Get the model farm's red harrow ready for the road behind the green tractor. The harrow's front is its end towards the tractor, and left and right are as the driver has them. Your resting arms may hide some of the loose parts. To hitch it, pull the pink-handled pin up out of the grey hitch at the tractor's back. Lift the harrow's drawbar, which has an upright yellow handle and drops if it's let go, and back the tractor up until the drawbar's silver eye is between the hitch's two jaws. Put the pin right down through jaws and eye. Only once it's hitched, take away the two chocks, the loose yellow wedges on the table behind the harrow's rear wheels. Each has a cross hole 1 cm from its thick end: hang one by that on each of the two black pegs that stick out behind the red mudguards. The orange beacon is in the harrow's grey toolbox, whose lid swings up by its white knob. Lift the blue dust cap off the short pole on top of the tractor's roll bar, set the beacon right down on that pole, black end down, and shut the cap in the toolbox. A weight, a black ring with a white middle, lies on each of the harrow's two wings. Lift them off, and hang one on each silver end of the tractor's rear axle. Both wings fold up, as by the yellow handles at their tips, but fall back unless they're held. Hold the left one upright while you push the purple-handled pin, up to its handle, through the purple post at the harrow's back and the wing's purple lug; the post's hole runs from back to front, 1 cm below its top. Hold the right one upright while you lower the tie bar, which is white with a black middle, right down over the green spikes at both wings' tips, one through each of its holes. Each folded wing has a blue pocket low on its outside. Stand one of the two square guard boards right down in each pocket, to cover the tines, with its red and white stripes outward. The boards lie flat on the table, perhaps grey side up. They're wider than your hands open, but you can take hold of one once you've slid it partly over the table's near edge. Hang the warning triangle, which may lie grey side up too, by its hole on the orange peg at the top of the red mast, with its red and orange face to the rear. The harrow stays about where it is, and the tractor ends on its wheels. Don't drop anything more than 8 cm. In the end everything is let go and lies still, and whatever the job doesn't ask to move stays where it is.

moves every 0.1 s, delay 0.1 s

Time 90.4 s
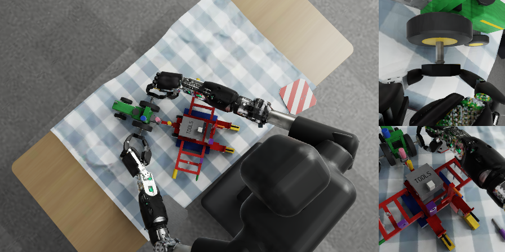C584 R461765310436574480424442528047e556730287 L446765265514526596421445527047e480728173

R498500496 L502500505
R498500496 L501500505
R499500497 L501500504
R499499496 L501500504
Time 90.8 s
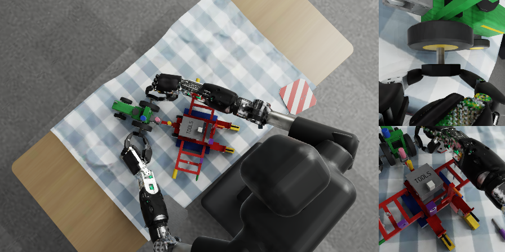C584 R461765308436574480424442528047e556730286 L447765267514526596421445527047e480728175

R499500496 L501500504
R499500496 L501500504
R499500497 L501500503
R499501497 L501501502
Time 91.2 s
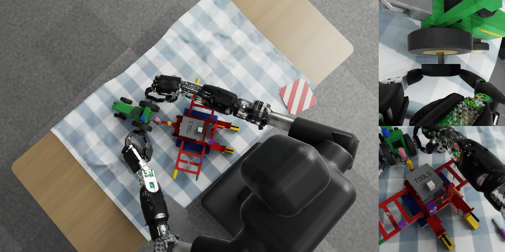C584 R460765306436574480424442528047e557731285 L447765269514526596421445527047e480729176

R499501497 L501501502
R499500497 L501501503
R499500497 L501501503
R498500496 L501502503
